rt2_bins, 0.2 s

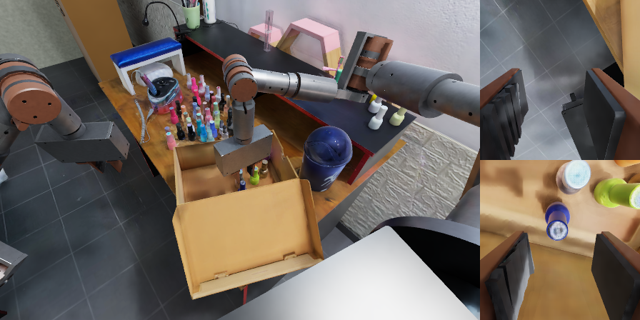R 501 -213 123, 0 -2 -100, 9 -100 1, 37. L 617 112 204, 16 -7 -98, -36 -93 0, 33. Base. Head -25 50. Camera 146 -35 659, 58 -27 -76, -43 -90 0

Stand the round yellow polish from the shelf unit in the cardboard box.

0 128 127 171 128 128 127 123 128 128 128 128 128 128 138 128 128 128 128 128
